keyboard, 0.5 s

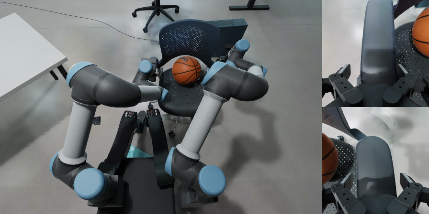R 471 985 953, -1 93 37, 100 1 2, 85. L -74 990 859, 2 85 53, 100 0 -5, 85. Camera 1622, 0 86 51, 100 0 0

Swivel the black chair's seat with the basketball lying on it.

R> a3 s17 e5 L> a9 w27 e5
